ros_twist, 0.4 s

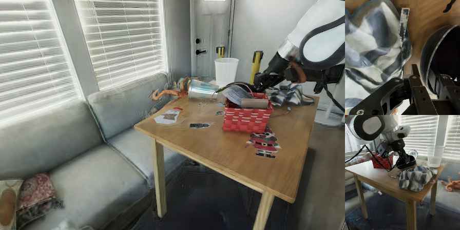R 476 -87 51, 50 -4 -87, 35 92 16, 20. Camera 151 593 330, 71 -52 -48, -62 -78 -7

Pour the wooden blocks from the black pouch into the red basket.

twist: {linear: {x: -0.064, y: 0.021, z: 0.102}, angular: {x: 0.05, y: 0.05, z: -0.01}}
gripper: {position: 0.022}
